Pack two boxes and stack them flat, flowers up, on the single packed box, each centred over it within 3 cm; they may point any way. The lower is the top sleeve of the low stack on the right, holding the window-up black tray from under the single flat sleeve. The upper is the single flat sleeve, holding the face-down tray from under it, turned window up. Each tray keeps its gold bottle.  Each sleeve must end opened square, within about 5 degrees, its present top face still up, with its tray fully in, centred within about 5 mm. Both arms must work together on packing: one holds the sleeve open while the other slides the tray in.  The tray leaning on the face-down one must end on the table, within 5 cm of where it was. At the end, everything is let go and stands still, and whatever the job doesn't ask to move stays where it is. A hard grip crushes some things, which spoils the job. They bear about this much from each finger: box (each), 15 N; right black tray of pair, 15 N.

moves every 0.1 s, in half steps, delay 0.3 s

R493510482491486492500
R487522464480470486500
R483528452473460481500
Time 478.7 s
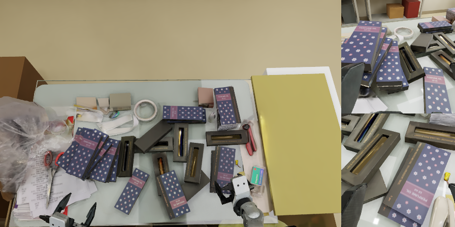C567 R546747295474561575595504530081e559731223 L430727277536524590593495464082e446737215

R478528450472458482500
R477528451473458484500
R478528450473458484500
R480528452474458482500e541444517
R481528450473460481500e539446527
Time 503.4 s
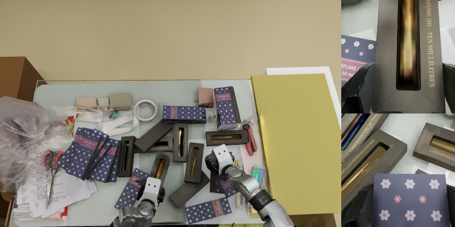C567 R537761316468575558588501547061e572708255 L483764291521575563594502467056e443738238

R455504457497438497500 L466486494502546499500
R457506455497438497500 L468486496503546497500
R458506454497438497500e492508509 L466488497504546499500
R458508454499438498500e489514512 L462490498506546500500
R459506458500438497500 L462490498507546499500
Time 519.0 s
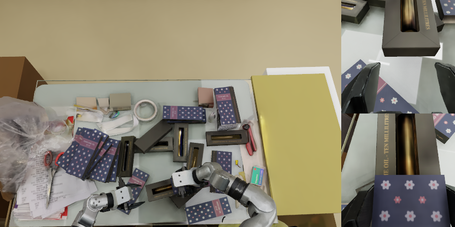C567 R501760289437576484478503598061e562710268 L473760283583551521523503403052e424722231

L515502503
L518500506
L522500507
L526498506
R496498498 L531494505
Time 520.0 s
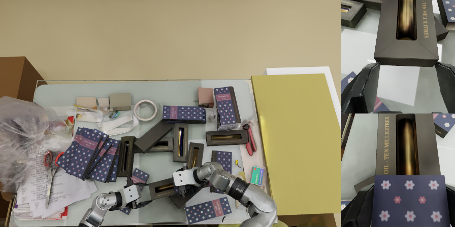C567 R502761290439578485480503598061e562710268 L480762284583551522525501403052e426725233

R490494495500496506500 L541484505503504495500
R489494493500496506500 L544482505505504493500
R489494493500496506500 L544482505505504493500
R489494493498496504500 L544482505505506493500
R489494493498496504500 L544482505505506493500
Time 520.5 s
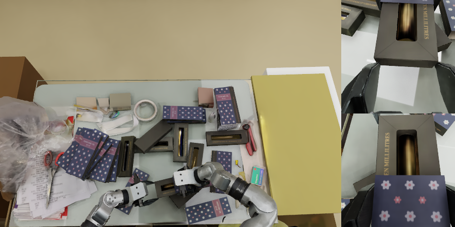C567 R503761291439578486481503598061e563710267 L486762286583552521525501403052e428727236

R489494493 L542482506503504495500
R489494493 L541480505503504495500
R490494495 L541480505506504495500
R490492495 L541480505506506495500
R488492495501496504500 L545478504506506492500
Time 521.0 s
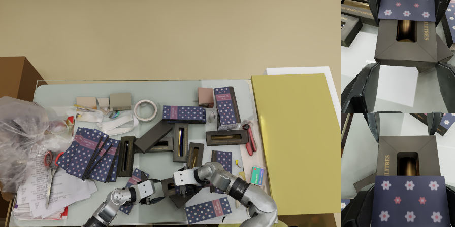C567 R503761290439578486481503598061e563710267 L491761287583553521524500403052e430729240

R486492493500494506500 L547476502505506490500e523518515
R482490491500494506500 L547474502507506489500
R481490490501492507500 L548472504507508489500
R478488490501492507500 L549470503509510489500
R478488487499492508500 L543470501508510488500
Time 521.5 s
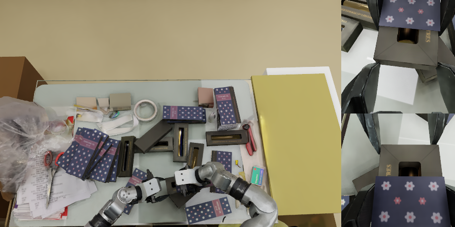C567 R504761291440579486482504598061e563710267 L495762289581555522526500404052e433731242

R476488487499490508500 L536470496508508488500
R476488487501490510500 L531470497508508488500
R478488487499490508500 L529470497508508488500
R478488487499492508500 L529472497507508489500
R480490488499492508500 L527474498507508489500
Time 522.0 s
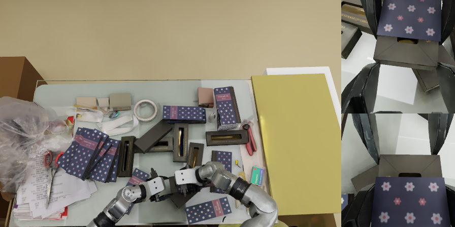C567 R505762292441579487483503598061e563710267 L498762290581555522526500403052e435733244

R482490489499492508500 L526474496507508489500
R482490489498494507500 L524476498507508489500
R484490490500494506500 L523476499507506489500
R487492490498494504500 L521478497505506490500
R487492490498496504500 L520478499505506490500
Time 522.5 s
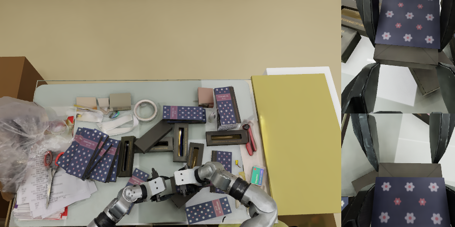C567 R504761291439578486481503598061e563710267 L499761290581554522525501403052e435733244

R488492492498496504500 L520478499505506490500
R488492492500496506500 L520480499505506490500
R489492493498496504500 L518480500505504490500
R489494493498496504500 L518480500505504490500
R489494493498496504500 L518480500505504493500
R491494492 L518480500505504493500
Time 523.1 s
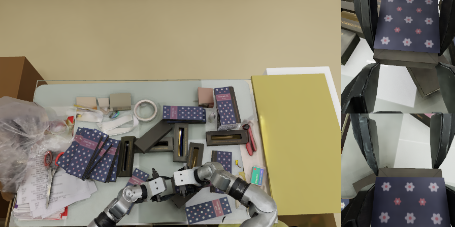C567 R503761291439578486481503598061e563710267 L500761289582553521524501403052e436733244

R492494494 L517482499503506492500
R492494494 L517482499503506492500
R493494495 L517482499505504493500
R493494495 L517482501505504493500
R493494495 L517482499505504493500
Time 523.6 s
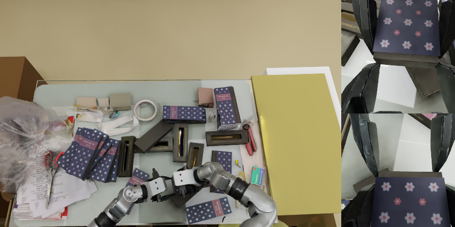C567 R502761290439578486480502598061e562710268 L500760289582553521524501403052e436733244

R493494495 L516482500505504493500
R493496495 L516482500505504493500
R493496495 L507486499505504488500
R495496497 L496488498507506481500
R495496497 L487490500509506477500
R495496497 L483490501509506479500
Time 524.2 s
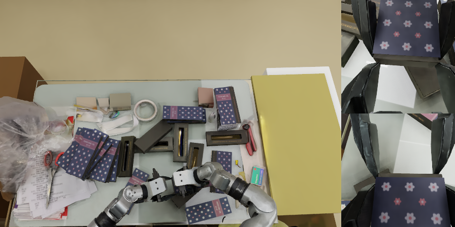C567 R502761290439577485480503598061e562710268 L500760289583553521524501403052e436733244

L490490503507504486495
R505500503 L497492505503500492495
R507502505 L500492506503498495495
R507502502 L501492507
R507502502 L499494508
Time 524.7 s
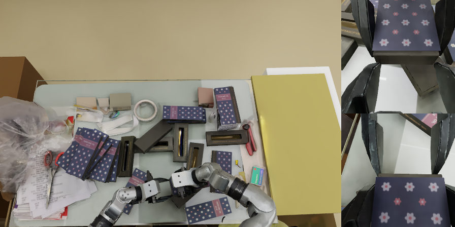C567 R500760289437576484477502597061e562710268 L498760288589542519520502402049e435733240

R505502503 L499494508
R504502505 L501494504
R501502504 L503496500
R501502504 L508494501
R501502504 L514494501
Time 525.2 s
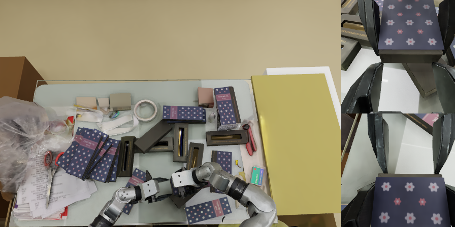C567 R501760289437576483477503597061e562710268 L498760289589541520521503402046e435733240

L517494501
L523492499
L526488499
R496498498 L528488499
R495496497 L530484501
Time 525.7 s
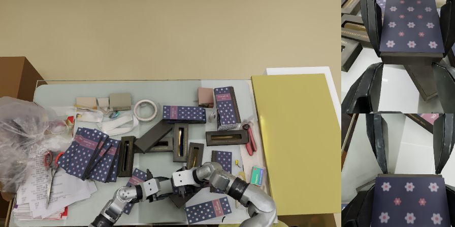C567 R502760290438577484479503598061e562710268 L499759290589541521522502403046e435733241

R493496495 L531482500503504497500
R489496493 L527484498505504496500
R489496493 L521484497506506495500
R489496493 L519484494506506495500
R489496493 L516484494506506495500
